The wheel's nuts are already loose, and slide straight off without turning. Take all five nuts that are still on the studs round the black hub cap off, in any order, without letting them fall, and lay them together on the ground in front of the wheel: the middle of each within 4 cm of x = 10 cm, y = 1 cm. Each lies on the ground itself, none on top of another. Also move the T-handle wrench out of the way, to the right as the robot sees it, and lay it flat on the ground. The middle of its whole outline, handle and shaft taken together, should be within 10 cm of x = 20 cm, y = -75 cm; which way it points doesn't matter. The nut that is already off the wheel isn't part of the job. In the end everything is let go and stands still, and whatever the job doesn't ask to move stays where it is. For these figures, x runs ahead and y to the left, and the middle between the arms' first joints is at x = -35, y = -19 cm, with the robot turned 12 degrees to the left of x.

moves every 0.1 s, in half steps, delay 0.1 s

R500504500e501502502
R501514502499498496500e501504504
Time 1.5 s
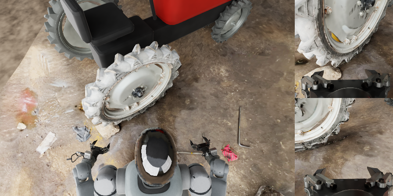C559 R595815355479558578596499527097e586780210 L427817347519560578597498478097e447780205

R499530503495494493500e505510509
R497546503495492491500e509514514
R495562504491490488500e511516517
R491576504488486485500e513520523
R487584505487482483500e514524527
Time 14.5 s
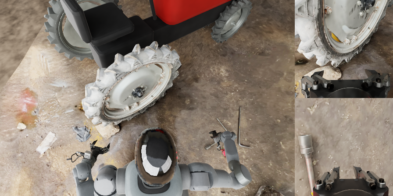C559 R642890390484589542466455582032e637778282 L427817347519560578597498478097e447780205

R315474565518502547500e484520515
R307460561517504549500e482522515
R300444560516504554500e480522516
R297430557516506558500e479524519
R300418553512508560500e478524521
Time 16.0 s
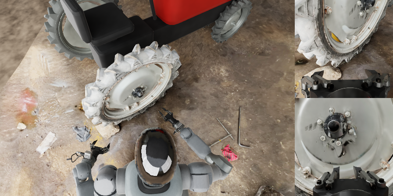C559 R526826424434497575574481565032e621792297 L427817347519560578597498478097e447780205

R420444503478508549500e473514525
R424458497474506544500e473512525
R429468493475504540500e476510522
R434476491475504535500e476508522
R440484489475502531500e477508519
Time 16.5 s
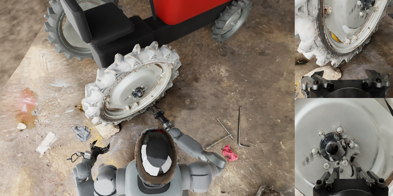C559 R511817425442491581578521559032e616795302 L427817347519560578597498478097e447780205

R444490487477500528500e479506519
R451494489479500523500e482506515
R456498487481500518500e484504515
R463498488484500515500e487504511
R472498489489500511500e490502508
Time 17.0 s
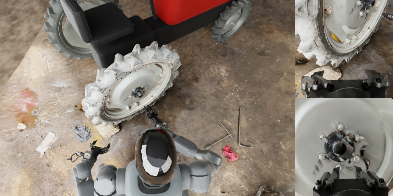C559 R499816422444496583571550550032e612796306 L427817347519560578597498478097e447780205

R483498494494500507500e493502505
R490498497e497500503
R496496501
hold
hold
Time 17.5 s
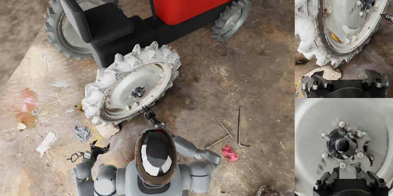C559 R497816421444496583569553549032e609797308 L427817347519560578597498478097e447780205

hold
R485502512
R472508522
R455514534
R445520540499500498500
R455516532
R459512533
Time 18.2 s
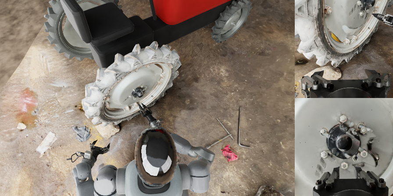C559 R488818428445496583569553549032e601799313 L427817347519560578597498478097e447780205

R465512537
R470508533499502498500
R476506526
R480506525
R483504524
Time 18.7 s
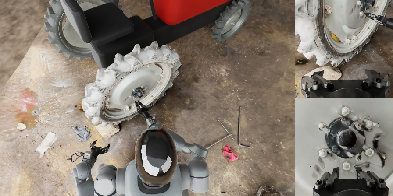C559 R480819436445497584570553548032e592800318 L427817347519560578597498478097e447780205

R488504520
R491504516
R492504514
R494502513
R494502513e494490517
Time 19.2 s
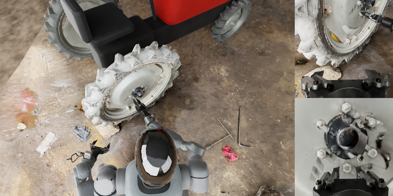C559 R478819439445497584570553548032e588799321 L427817347519560578597498478097e447780205

R495502515e495488519
R495502510
R499506503499500498467
R500504500500500500467
R501502502500500500478
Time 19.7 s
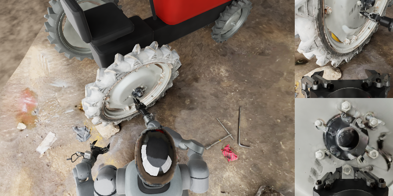C559 R477819441445497584570553548018e587798323 L427817347519560578597498478097e447780205

R500502500500500500482
R500502500500500500482
R500502500500500500482
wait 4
R511502483
R523502465
R534506448499498498490
R535510441499498496490
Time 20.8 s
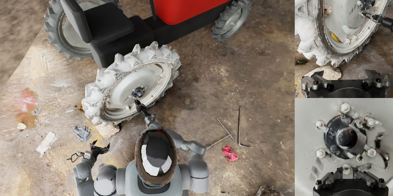C559 R480820436445497583570553548018e592798321 L427817347519560578597498478097e447780205

R526530445497492486490
R512548448493486477490
R509538469495488482490
R503538473495488481490
R497554469493484475490
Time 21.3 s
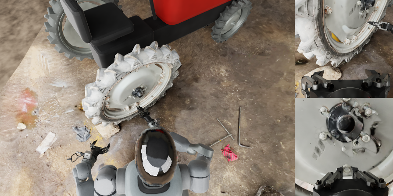C559 R483830425438510578573545552018e602796317 L427817347519560578597498478097e447780205

R499540475495488481490
R500544477494488479490
R495554470492484473490
R500540477495488481490
R500542477495488481490
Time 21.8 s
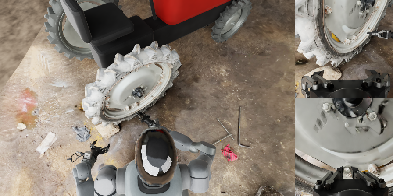C559 R482842419433526570574534558018e605792320 L427817347519560578597498478097e447780205

R497556469493484475490
R498542477495488481490
R500544477494488479490
R499560470492484473490
R501544480495488481490
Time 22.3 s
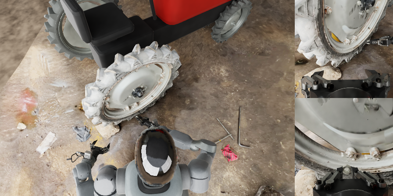C559 R481855412432545558572523566018e605789324 L427817347519560578597498478097e447780205

R500546477495488481490
R497558469492484473490
R495544476495488481490
R494542479495488481490
R497558469492484473490
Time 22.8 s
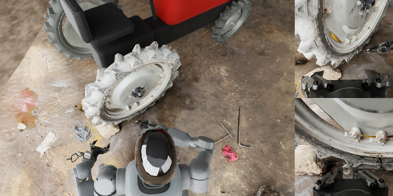C559 R481868405436560548567514572018e602787329 L427817347519560578597498478097e447780205

R496542478495486481490
R493542477495486481490
R499560470492484473490
R495544476493488481490
R493544477495488481490
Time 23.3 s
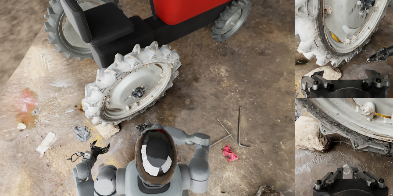C559 R479880398444574536560507580018e596785335 L427817347519560578597498478097e447780205

R499558470493484475490
R495544476495488481490e460480535
R494546479495488481490e454478537
R500558478495486476490
R498552477495488481490
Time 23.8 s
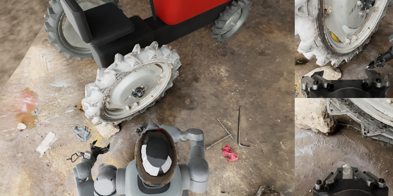C559 R479893392456586525551501586018e586783341 L427817347519560578597498478097e447780205

R497544486496492489490
R501538497500496494490e466494513
R504536500e470492511
R503530497500498496490
R502520499
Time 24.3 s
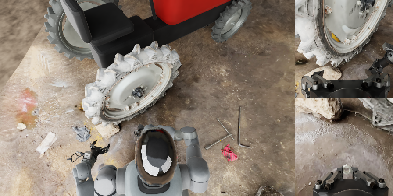C559 R479902390460589522548500588018e578783343 L427817347519560578597498478097e447780205

R500514500
R502516499
R502518499
R500516500
R500514500e487496505
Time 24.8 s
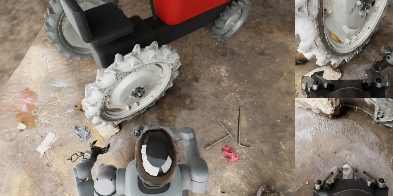C559 R479905390460589522548500588018e575783343 L427817347519560578597498478097e447780205

R502514499e487496505
R503510503
R501504504
hold
hold
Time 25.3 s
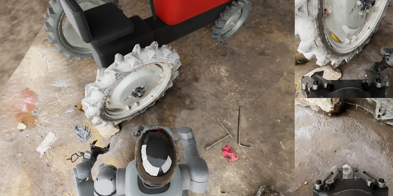C559 R479907390460589522548500588018e573783343 L427817347519560578597498478097e447780205

hold
hold
R502502499500500500514
R502502499500500500512
R502500499500500500510
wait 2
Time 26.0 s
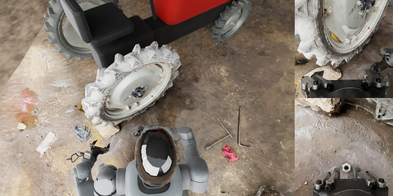C559 R479907390460589522547500588029e575783343 L427817347519560578597498478097e447780205

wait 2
R508468499
R514434497501502504500
R519400516506510515500
R523388527507514525500
R528386539508518531500
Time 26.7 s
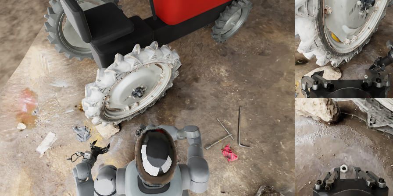C559 R482891392454585527552501586029e587778343 L427817347519560578597498478097e447780205

R529386547510522532500e597466484
R529386549510522532500e586472478
R528386545511520534500
R529388547511522534500
R530390544510522532500
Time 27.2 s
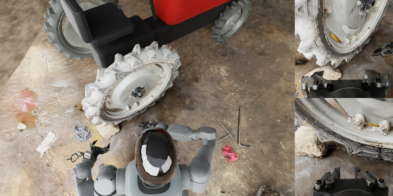C559 R487865403439567542564510576029e607773339 L427817347519560578597498478097e447780205

R526388546510520532500
R527386548511520534500
R529388547511522534500
R527388543510522532500
R525388544510520532500
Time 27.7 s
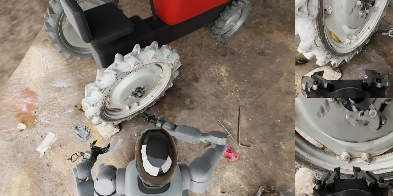C559 R494835415432540561573526564029e620771330 L427817347519560578597498478097e447780205

R526386546511520534500
R527388548511522534500
R526388546510522532500
R524386545510520532500
R524386545513520534500
